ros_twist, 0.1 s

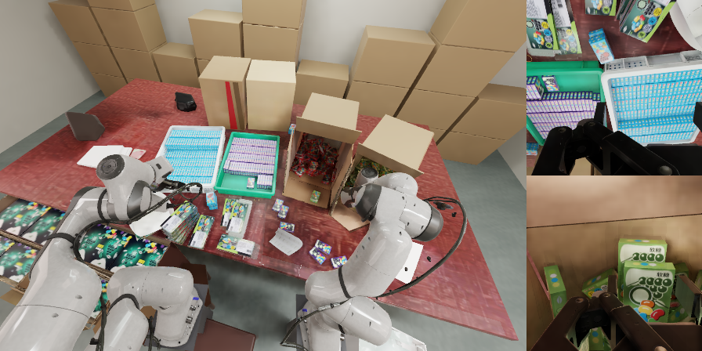R 603 -577 50, 19 -23 -95, 66 75 -5, 63. L 353 360 394, 47 2 -88, 2 100 3, 88. Camera -114 -45 1078, 64 4 -77, 9 -100 2

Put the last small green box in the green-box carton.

right_twist: {linear: {x: 0.000, y: 0.000, z: 0.000}, angular: {x: 0.00, y: 0.00, z: 0.00}}
right_gripper: {position: 0.062}
left_twist: {linear: {x: 0.000, y: 0.000, z: 0.000}, angular: {x: 0.00, y: 0.00, z: 0.00}}
left_gripper: {position: 0.088}
